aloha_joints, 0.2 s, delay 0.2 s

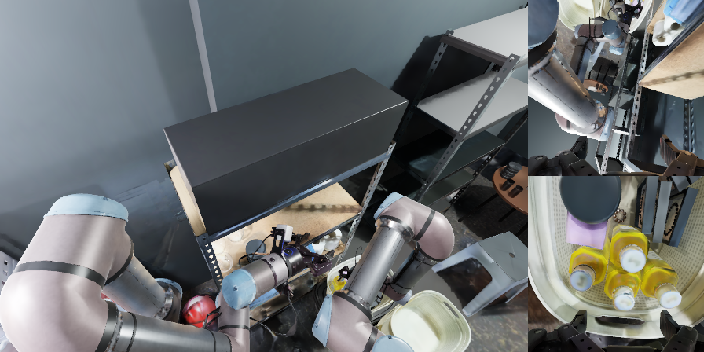R joints 51 -8 105 -167 -82 -159, 396 -405 -443, -18 33 -93, -87 -49 0, 88. L joints 2 -90 145 -210 -59 -26, 289 -161 269, 55 -75 -36, 74 64 -21, 87. Camera -80 -4 989, 66 1 -75, -1 -100 -2
[0.040, -1.564, 2.527, -3.660, -1.023, -0.456, 1.00, 0.896, -0.132, 1.830, -2.918, -1.433, -2.773, 1.00]

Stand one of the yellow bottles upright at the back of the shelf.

[0.070, -1.129, 2.438, -4.018, -0.948, -0.352, 1.00, 0.896, -0.132, 1.830, -2.918, -1.433, -2.773, 1.00]
